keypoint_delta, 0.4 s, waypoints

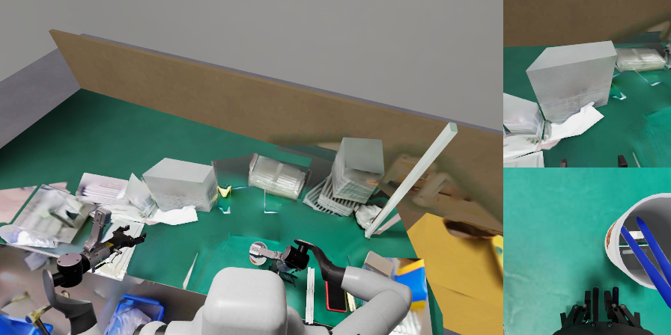R 93 1191 371, -30 95 10, 37 1 93, 18. L -424 933 431, 34 58 74, 92 -3 -40, 71. Camera 1217, 1 78 62, 100 -1 0

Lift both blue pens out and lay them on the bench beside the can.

R523404541478493487478491518
